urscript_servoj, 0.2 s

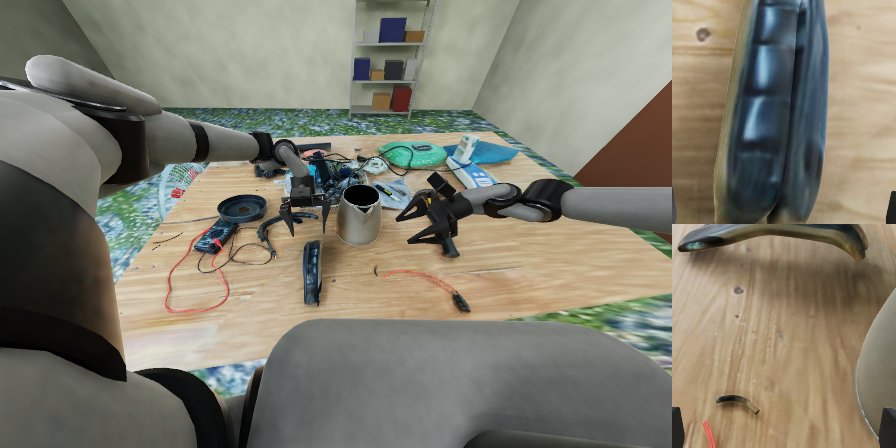R joints -62 78 -77 -113 47 -18 -61, 373 -100 120, -15 88 -46, 98 17 1, 68. L joints -83 37 -90 -68 32 -64 -99, 388 139 95, -55 -8 -83, -15 99 0, 74. Torso joints 334. Base. Camera 64 59 449, 70 2 -71, 2 -100 -1
servoj([-1.0908, 1.3548, -1.3428, -1.9636, 0.8216, -0.3181, -1.0592]) # right
rq_move(61) # right
servoj([-1.4447, 0.6409, -1.5738, -1.1872, 0.5645, -1.1249, -1.7284]) # left
rq_move(44) # left
set_torso([0.334])
set_base([0.000, 0.000, 0.0000])

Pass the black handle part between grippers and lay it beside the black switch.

rq_move(57) # right
servoj([-1.4607, 0.5799, -1.6190, -1.1538, 0.5499, -1.1634, -1.7061]) # left
rq_move(39) # left
set_base([0.000, 0.000, -0.0010])
